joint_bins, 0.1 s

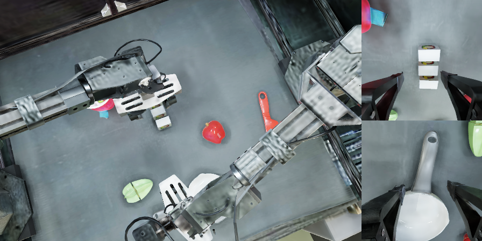R joints 20 33 -11 -4 60 14, -165 20 45, 2 14 -99, 99 15 4, 61. L joints 12 30 -9 0 68 -80, 84 0 57, -1 0 -100, 1 -100 0, 60. Camera -117 0 724, 22 -8 -97, -37 -93 0

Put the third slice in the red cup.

124 118 141 131 129 90 255 128 130 129 128 124 128 255
